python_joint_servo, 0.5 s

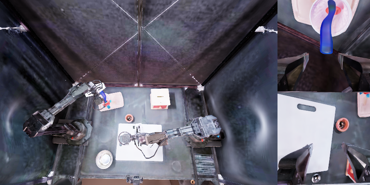R joints 12 12 -3 -22 65 9, -26 14 194, 27 33 -91, 94 11 32, 64. L joints 56 -18 30 10 58 114, 295 304 196, 35 -7 -94, -40 89 -21, 56. Camera -164 3 1142, 42 -1 -91, 1 -100 1
right.servo_j([0.205, 0.204, -0.055, -0.378, 1.136, 0.157])
right.gripper.move(0.064)
left.servo_j([0.978, -0.314, 0.532, 0.176, 1.018, 1.995])
left.gripper.move(0.056)

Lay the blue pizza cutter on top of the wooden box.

left.servo_j([0.979, -0.266, 0.595, 0.190, 0.918, 1.973])
